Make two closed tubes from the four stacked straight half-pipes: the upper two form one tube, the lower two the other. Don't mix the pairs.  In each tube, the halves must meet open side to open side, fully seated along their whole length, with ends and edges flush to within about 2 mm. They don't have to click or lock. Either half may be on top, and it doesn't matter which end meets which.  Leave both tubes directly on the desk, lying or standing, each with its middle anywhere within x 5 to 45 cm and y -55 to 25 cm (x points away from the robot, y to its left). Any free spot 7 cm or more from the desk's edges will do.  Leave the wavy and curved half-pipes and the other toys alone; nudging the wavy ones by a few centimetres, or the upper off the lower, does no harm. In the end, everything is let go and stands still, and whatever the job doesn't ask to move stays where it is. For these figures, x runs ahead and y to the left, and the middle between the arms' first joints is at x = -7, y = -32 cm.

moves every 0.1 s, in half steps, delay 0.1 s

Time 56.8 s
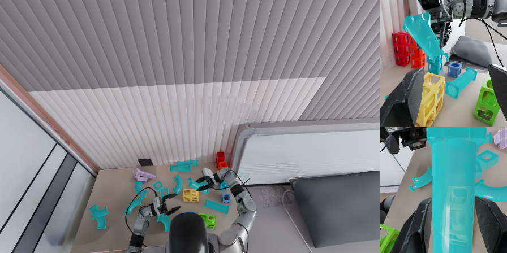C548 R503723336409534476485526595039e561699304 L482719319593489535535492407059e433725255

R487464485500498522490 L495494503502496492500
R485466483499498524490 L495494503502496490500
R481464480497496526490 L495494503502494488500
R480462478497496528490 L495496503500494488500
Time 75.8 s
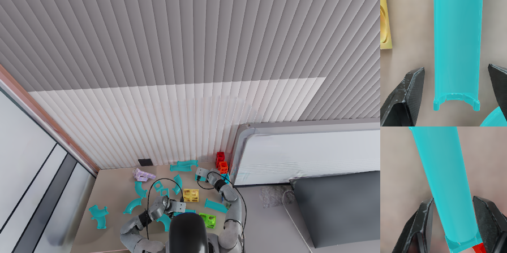C548 R523760365483594530536477590037e544697312 L478760313540591496489500401059e429710282

R486500477497506504500
R484500479499506504500
R485500481
R487500483
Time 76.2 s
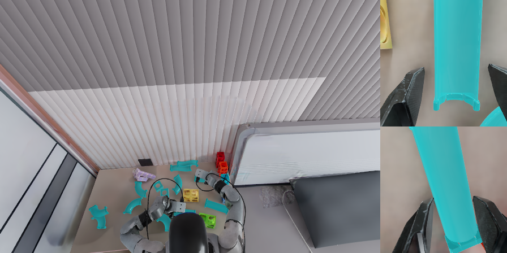C548 R522760362484594531539477589037e546697312 L478760313540591496489500401059e429710282

R489500484497504504500
R489500484497504504500
R489500484497504504500
R489500486499504504500
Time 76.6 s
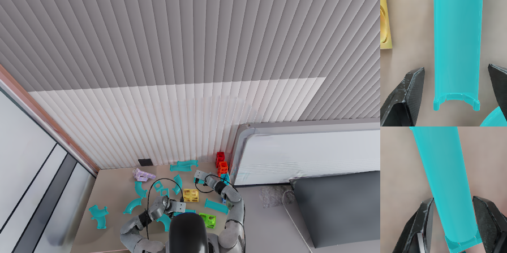C548 R521760360485594531541477588037e547698311 L478760313540591496489500401059e429710282

R489500486
R489500486497504504500
R489500486
R490500488498504502500
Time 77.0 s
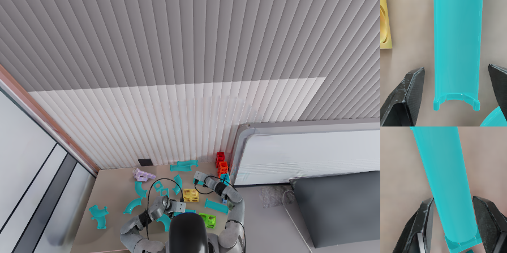C548 R520760358485594531543477588037e548698311 L478760313540591496489500401059e429710282

R488500488
R489500486499504504500
R487500485e503514493
R487500483
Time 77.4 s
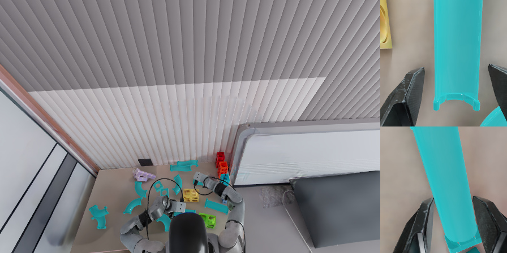C548 R519760357486594532544477587037e548699310 L478760313540591496489500401059e429710282

R492500490
R491500492
R493500497
R493500497
